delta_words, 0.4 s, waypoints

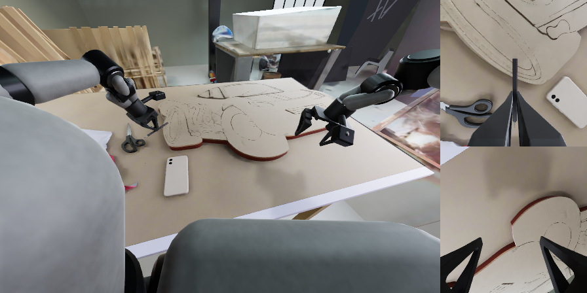R 304 315 348, -25 97 6, -93 -26 26, 88. L -254 352 440, 24 95 20, 80 -8 -60, 5. Base. Camera 442, 1 72 69, 100 -1 0

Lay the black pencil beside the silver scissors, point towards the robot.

R right 0 tipaway 0 open 2 L left 44 down 11 away 44 tipnear 2 ccw 26 tipright 4 close 5
